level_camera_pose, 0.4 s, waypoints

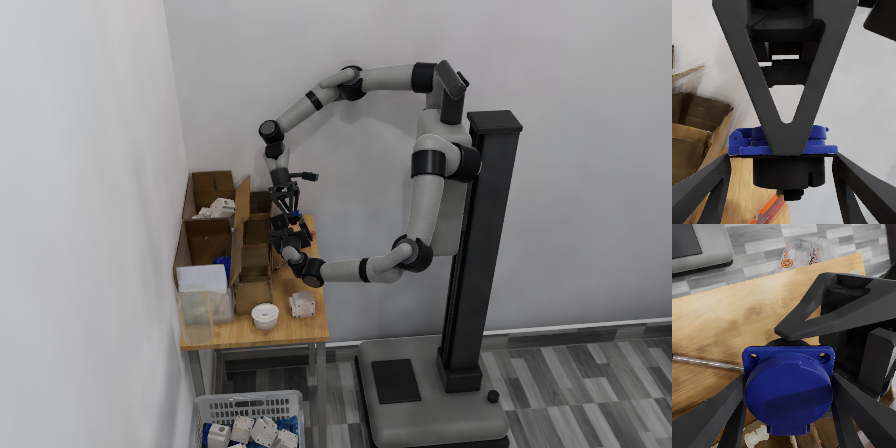R -133 1056 1598, 27 82 -51, -18 -47 -86, 49. L -132 1074 1582, -4 -15 99, 95 -32 -1, 65. Camera 1247, 0 56 83, 100 0 0
R467764649527582449482453414049 L467768645496485599595468499065

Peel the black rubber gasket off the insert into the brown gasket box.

R467764650527582449483452414007 L467768645496485599595468499054
